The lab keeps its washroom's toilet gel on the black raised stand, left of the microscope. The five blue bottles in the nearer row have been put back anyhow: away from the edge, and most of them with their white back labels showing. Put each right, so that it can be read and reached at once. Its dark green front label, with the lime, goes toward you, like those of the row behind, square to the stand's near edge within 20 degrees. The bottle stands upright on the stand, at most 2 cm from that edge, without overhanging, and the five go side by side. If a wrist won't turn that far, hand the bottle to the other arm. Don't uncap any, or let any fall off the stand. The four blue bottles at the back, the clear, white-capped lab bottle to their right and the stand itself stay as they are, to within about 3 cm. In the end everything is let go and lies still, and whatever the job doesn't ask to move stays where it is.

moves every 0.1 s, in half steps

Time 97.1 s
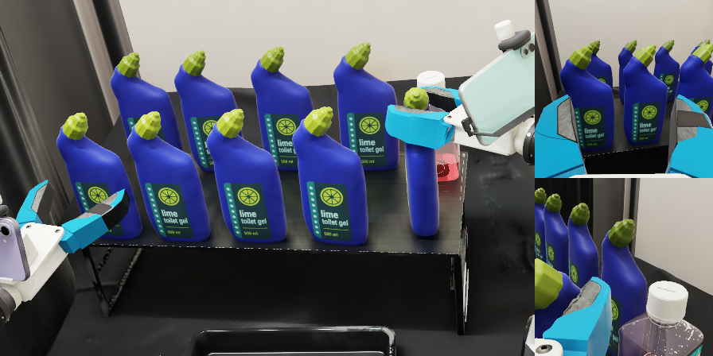C535 R524634474438507578578502562049 L417638453537498593593501463110

R499466494
R503474496
R506484497
R506494499
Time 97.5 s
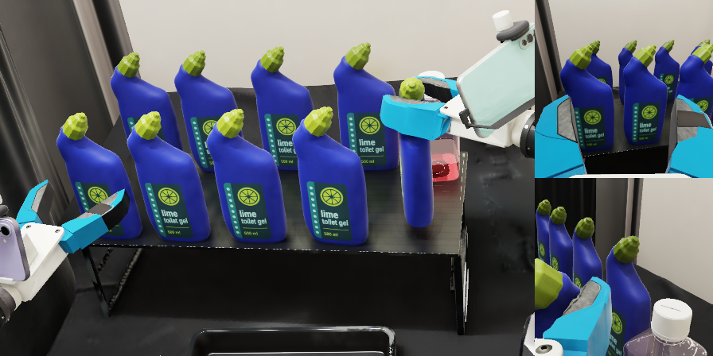C535 R523629473437504578578501563049 L417638453537498593593501463110

R506502501
R506506501
R506506501
R504504501
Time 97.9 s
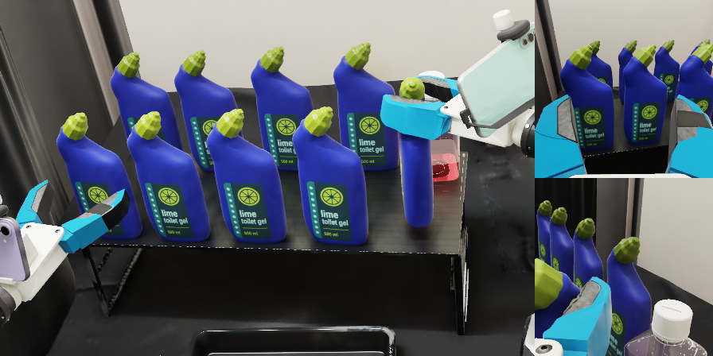C535 R523629473437504578578501563049 L417638453537498593593501463110

R502504502
R500504502
R500504502
R506512497496502499490
R511520493493504495490
R509526495493504495490
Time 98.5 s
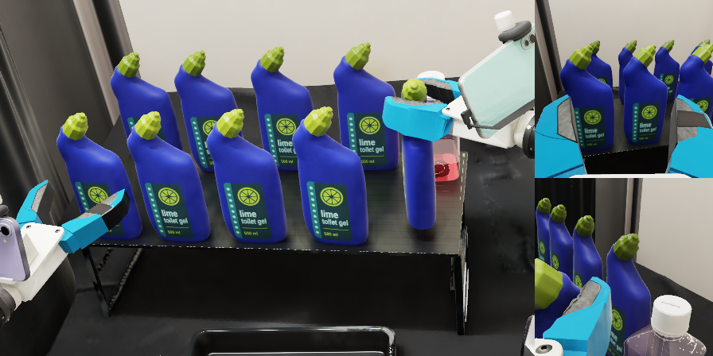C535 R523630473438506578578501562048 L417638453537498593593501463110

R508530497496502497490
R506528501
R504526501
R502526502498502500490
